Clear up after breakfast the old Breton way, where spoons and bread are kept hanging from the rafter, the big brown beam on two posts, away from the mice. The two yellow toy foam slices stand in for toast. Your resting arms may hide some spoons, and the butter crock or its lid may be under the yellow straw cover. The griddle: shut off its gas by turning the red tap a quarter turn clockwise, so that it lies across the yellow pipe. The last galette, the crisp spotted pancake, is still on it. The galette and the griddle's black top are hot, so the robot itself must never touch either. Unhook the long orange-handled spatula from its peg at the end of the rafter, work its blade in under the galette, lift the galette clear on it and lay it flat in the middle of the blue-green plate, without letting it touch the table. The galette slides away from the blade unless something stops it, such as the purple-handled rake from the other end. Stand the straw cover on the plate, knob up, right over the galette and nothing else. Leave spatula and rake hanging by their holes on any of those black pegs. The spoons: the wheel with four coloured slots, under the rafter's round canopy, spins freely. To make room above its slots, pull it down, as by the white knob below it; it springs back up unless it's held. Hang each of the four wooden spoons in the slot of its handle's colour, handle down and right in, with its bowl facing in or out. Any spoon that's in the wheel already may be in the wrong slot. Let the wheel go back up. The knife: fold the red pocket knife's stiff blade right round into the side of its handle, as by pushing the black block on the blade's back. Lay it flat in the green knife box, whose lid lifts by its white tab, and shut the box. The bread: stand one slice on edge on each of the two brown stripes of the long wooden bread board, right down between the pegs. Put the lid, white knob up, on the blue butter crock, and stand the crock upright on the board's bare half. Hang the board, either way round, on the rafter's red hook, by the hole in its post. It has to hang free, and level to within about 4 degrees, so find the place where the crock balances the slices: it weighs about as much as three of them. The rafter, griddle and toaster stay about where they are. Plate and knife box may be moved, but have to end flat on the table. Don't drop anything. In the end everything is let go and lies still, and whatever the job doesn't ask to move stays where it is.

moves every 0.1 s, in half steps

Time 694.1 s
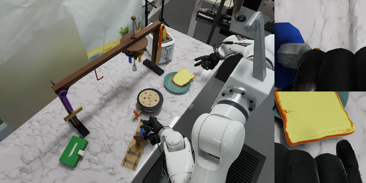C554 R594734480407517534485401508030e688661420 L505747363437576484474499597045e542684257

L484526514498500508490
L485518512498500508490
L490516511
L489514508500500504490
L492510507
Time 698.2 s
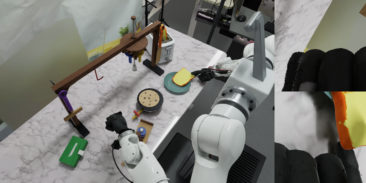C554 R591754470407516534475407475030e686671413 L465720359467591525456462581055e535671250

R483504507 L435484460523494487500
R486504506 L435486460520494488500
R494504503502500501471 L437486460520494488500e490498502
R499504502501500498471 L434482463523494487500
L435484464520494488500
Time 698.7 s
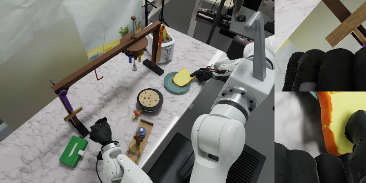C554 R589754471407516534475407474002e684672414 L450718349477589541447454571055e534671251

L435484464520494488494
L435482464523496487494
L439484466520496488500
L462490478512496495500
L470490484509496496500
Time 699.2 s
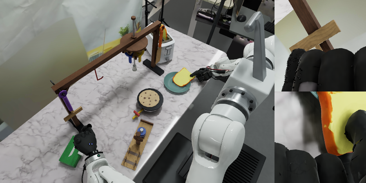C554 R589754471407516534474407474002e684673414 L438715341484583553440449562048e530673254

L473490486511498492500
L472490485510498494500
L476492490509498496500
L480492492508498497500
L485492494506498497500
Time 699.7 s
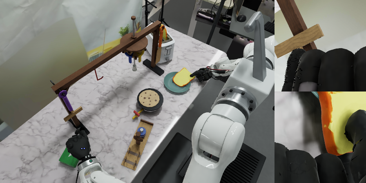C554 R589754471407517534474407474002e684673414 L432714338487580558437448557048e528674256

L487494495506500497500
L487494495505500498500
L487494495505498498500
L490494497505498498500
L496494500
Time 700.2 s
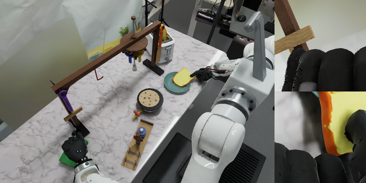C554 R589755471407517534474407474002e684673414 L429713336489578561435448555048e526675257

L498496504
L500496504
L500496504
L501496503
L501496503
L501496503
L501496503
L501496503
L501498503
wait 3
R499478497
R497456496
